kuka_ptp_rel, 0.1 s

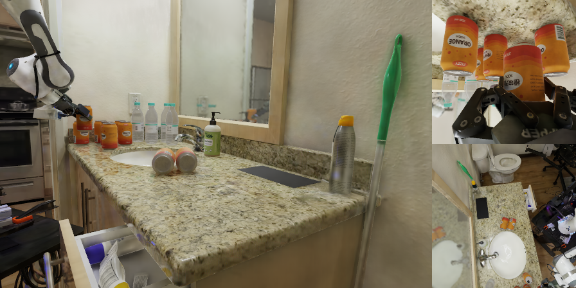R joints -15 9 33 -135 -138 154 146, 593 169 136, 84 0 -55, 1 100 2, 65. Camera -294 -838 211, 92 38 -15, 38 -92 3

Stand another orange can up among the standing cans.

PTP_REL {A1 0.17, A2 1.60, A3 -0.05, A4 -0.04, A5 -1.04, A6 -1.47, A7 0.64}
GRIP(25.5)
